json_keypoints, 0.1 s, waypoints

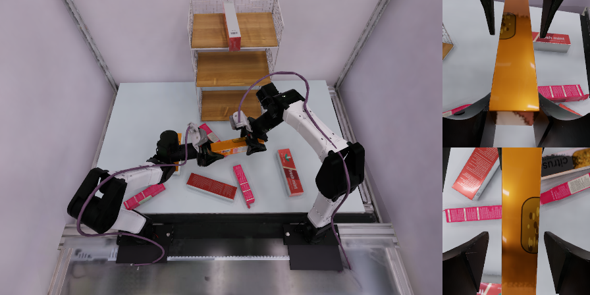R 283 -67 192, -16 69 -71, 97 25 3, 71. L 265 27 169, 24 -97 -10, -97 -25 3, 38. Camera -173 9 947, 50 1 -86, 0 -100 -2
{"right": {"points": [301.8, -149.4, 277.8, 239.0, -78.7, 191.0, 326.9, -55.6, 194.0]}, "left": {"points": [236.6, 143.1, 180.7, 237.5, 20.1, 170.2, 293.4, 34.3, 168.3]}}

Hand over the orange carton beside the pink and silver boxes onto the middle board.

{"right": {"points": [295.0, -206.3, 314.5, 243.4, -124.2, 230.3, 332.7, -108.2, 240.7]}, "left": {"points": [238.6, 142.4, 186.7, 257.8, 23.8, 178.4, 277.3, 28.7, 178.1]}}
